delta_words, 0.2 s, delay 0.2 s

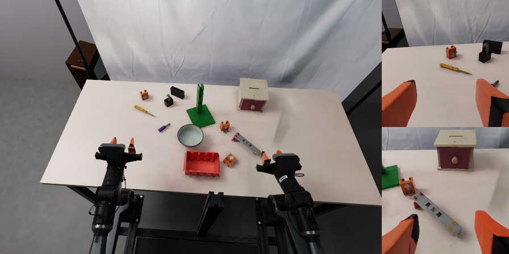R 336 758 364, -6 41 91, 100 3 5, 57. L -246 720 396, -1 24 97, 100 5 0, 60. Camera 943, 2 84 54, 100 -2 0

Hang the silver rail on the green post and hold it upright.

R left 6 up 8 away 19 tipnear 17 ccw 6 tipright 10 close 3 L right 19 up 23 away 49 tipnear 14 cw 8 tipleft 7 close 2
